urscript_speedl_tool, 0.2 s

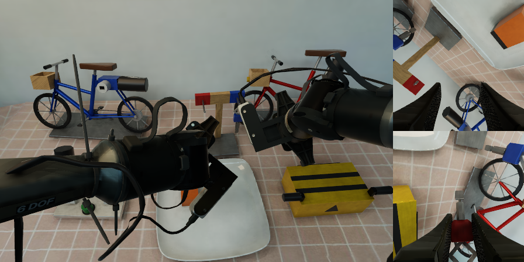R 181 397 375, 10 81 58, -29 -53 79, 23. L -22 392 332, 0 71 70, -67 52 -53, 47. Camera 541, -2 72 70, 100 2 0

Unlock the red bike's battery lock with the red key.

speedl(in_tool([-0.056, 0.005, 0.015, 0.06, -0.03, 0.71]), a=5) # right
rq_move(255) # right
speedl(in_tool([0.000, 0.000, 0.000, 0.00, 0.00, 0.00]), a=5) # left
rq_move(137) # left
